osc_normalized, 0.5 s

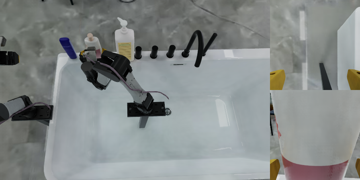R 328 -28 564, 100 1 -8, 1 -100 7, 93. L 216 367 679, 40 0 -92, 0 -100 0, 74. Camera -279 -222 1495, 36 -3 -93, -4 -100 2

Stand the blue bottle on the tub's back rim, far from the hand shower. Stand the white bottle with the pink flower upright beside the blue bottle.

[-0.181, 0.006, 0.056, -0.002, -0.009, 0.008, -1.00, 0.000, 0.000, 0.000, 0.000, 0.000, 0.000, -0.57]
